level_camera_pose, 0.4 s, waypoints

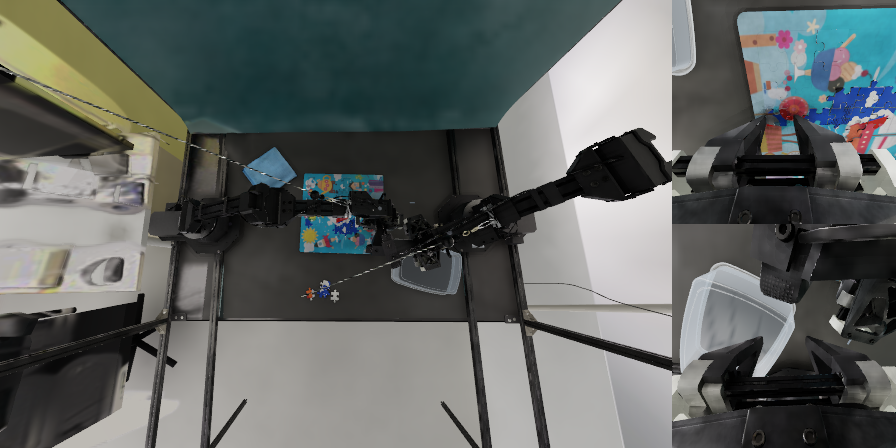R 227 703 73, 1 100 2, -28 -1 96, 51. L 124 788 155, 1 100 0, -100 1 5, 33. Camera 807, -2 98 20, 100 2 0
R557676268501600502472499596051 L531697289501600500400501505033

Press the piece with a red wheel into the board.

R557676268501600502472499596052 L531697289501600500400501505025
